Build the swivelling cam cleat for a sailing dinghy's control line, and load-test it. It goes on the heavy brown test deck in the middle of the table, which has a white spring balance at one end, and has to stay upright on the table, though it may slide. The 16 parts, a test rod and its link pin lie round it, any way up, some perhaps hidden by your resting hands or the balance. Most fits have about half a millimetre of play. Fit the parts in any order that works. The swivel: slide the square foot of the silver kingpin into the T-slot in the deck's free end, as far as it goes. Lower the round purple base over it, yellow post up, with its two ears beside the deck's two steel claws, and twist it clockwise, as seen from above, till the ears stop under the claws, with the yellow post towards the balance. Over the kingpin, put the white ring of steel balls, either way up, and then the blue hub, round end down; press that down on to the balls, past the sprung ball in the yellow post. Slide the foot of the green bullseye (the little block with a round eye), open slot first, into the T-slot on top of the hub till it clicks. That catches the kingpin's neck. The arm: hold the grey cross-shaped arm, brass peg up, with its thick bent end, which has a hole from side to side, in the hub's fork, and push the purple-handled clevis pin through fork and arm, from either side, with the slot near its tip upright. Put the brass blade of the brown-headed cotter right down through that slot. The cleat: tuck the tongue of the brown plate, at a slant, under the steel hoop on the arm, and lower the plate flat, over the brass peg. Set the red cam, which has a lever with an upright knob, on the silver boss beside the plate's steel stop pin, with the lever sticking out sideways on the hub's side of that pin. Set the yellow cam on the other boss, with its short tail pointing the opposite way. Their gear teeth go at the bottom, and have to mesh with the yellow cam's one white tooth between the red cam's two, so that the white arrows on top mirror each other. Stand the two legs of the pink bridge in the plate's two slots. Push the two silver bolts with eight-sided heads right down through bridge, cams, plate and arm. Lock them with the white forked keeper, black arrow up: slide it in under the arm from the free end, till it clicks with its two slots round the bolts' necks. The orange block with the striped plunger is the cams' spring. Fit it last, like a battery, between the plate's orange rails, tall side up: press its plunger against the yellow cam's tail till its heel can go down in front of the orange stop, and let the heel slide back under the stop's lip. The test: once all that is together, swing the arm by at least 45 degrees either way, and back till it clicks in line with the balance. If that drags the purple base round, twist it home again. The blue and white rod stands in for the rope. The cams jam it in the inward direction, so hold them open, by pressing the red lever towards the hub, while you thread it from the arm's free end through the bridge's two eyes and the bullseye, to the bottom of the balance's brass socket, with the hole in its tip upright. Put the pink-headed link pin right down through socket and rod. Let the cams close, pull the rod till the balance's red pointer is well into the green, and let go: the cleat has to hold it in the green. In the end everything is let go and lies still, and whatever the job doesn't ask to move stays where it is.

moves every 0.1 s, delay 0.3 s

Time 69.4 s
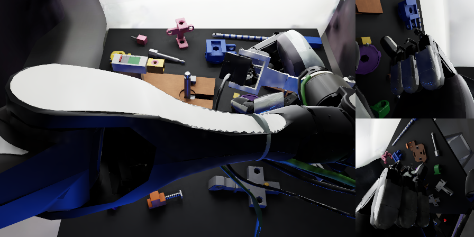C555 R585568328501600500585500447061 L523602334464593511529500596031

L497507501
L498505501
L498503500500500501470
L500501500500500500470
L501500500500500500482
